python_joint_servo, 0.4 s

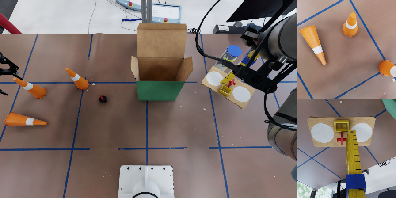R joints 44 -41 143 -158 79 -87, 454 -330 479, 51 -39 -76, 61 80 0, 23. L joints -69 -96 -131 -64 -132 -89, 426 491 324, 0 0 -100, 86 -51 0, 68. Camera 188 -8 796, 35 -1 -94, -2 -100 1
right.servo_j([0.762, -0.720, 2.498, -2.761, 1.377, -1.521])
right.gripper.move(0.023)
left.servo_j([-1.211, -1.680, -2.285, -1.118, -2.311, -1.558])
left.gripper.move(0.068)

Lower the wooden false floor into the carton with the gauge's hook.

right.servo_j([0.963, -0.733, 2.526, -2.398, 1.612, -2.160])
right.gripper.move(0.000)
